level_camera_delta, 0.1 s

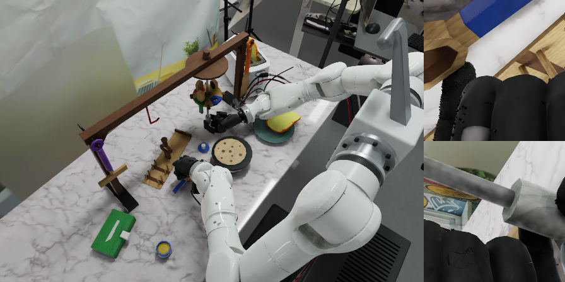R -23 1003 845, -75 48 45, 57 13 81, 19, tips 23 -138 206, 32 -151 190, 12 -122 113, 25 -126 115, 25 -115 98. L -94 1024 587, 11 99 13, -81 2 59, 28, tips -14 147 191, -3 175 194, -8 130 109, -4 126 98, 9 126 85. Camera 1052, 0 81 59, 100 0 0

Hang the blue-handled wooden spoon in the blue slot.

R500500500500500500481t499500500i500500500m500500500r500500500 L504462515511499495472t499499500i500500500
